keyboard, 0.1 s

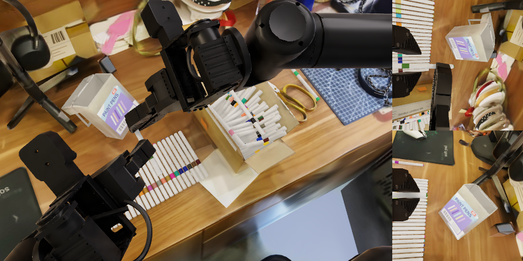R -114 579 300, -56 83 1, 72 49 49, 9. L -107 565 232, 9 74 66, 80 -45 40, 29. Camera 768, 0 90 44, 100 0 0

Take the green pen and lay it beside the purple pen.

R> x9
